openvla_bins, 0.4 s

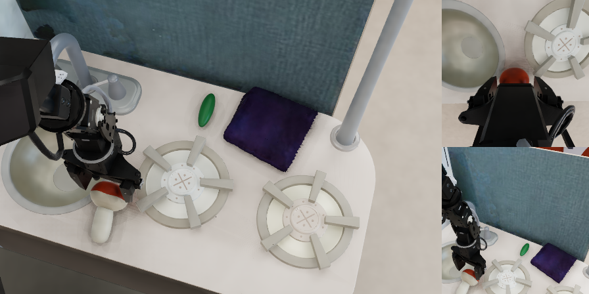R -144 48 716, -1 49 87, 95 27 -14, 56. Camera 721, 0 -44 -90

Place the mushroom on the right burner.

128 133 136 128 128 128 254
